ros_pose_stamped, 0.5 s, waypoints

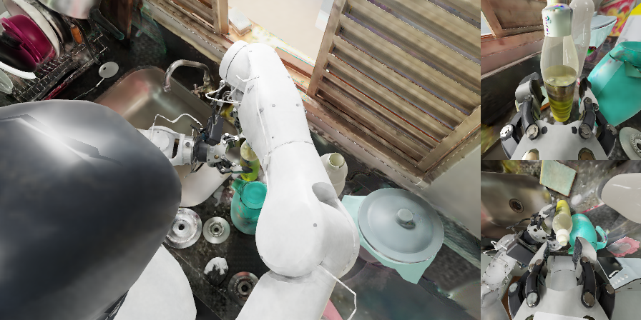R 451 58 385, 2 0 -100, 6 -100 0, 45. L 453 54 273, 56 -83 1, -83 -56 0, 69. Camera 125 -183 1179, 31 26 -92, 64 -77 0
right_pose: {position: {x: 0.4513, y: 0.0579, z: 0.3847}, orientation: {x: 1.000, y: 0.029, z: 0.008, w: 0.001}}
right_gripper: {position: 0.0452}
left_pose: {position: {x: 0.4530, y: 0.0543, z: 0.2735}, orientation: {x: 0.621, y: -0.330, z: 0.628, w: 0.334}}
left_gripper: {position: 0.0691}

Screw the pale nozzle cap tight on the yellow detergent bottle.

right_pose: {position: {x: 0.3983, y: -0.0043, z: 0.4458}, orientation: {x: 0.990, y: 0.113, z: 0.080, w: -0.018}}
right_gripper: {position: 0.0462}
left_pose: {position: {x: 0.4178, y: 0.1057, z: 0.2847}, orientation: {x: 0.624, y: -0.332, z: 0.624, w: 0.333}}
left_gripper: {position: 0.0698}
